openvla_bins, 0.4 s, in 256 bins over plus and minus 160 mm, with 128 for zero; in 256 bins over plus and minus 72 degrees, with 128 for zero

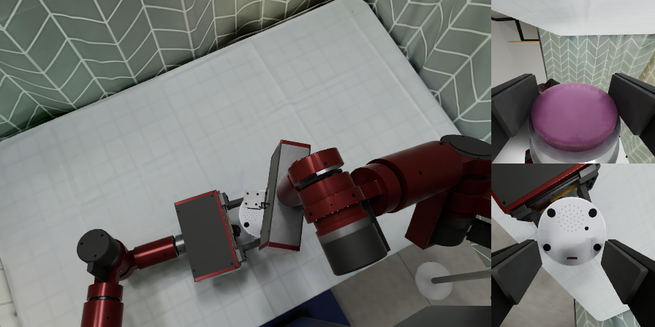R 45 81 696, -10 28 95, 15 -94 29, 61. L 28 103 770, 95 -30 3, -30 -90 31, 70. Camera 858, 0 -32 -95

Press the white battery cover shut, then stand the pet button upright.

130 126 127 128 128 129 200 128 128 128 128 128 128 97
